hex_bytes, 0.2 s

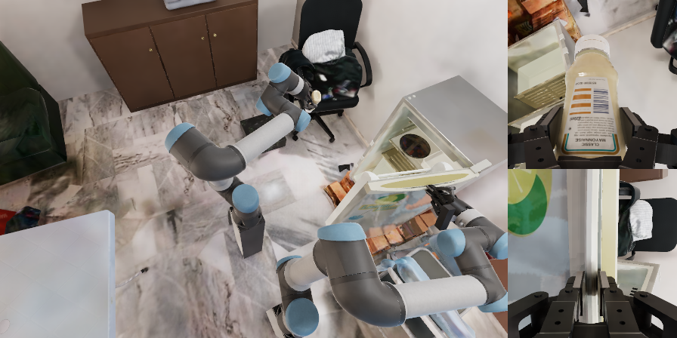R 675 910 426, -15 48 86, -4 -87 48, 11. L 272 890 871, 63 74 23, -6 -26 97, 49. Camera 1177, 0 87 50, 100 0 0

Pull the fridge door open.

7EC7D97B77F98507D0FF459E5F6955958773873E5D
